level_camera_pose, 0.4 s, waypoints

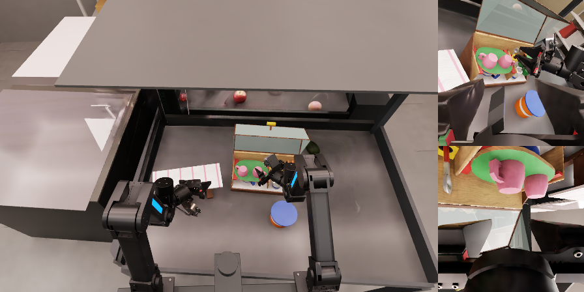R 174 1021 592, -55 41 73, -81 -2 -59, 61. L -79 885 445, 69 38 62, 69 -59 -41, 63. Camera 1219, -2 82 57, 100 2 0
R544755398445541573419498441061 L480721361569538562569441459063

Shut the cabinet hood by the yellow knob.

R549715401475560576404491475062
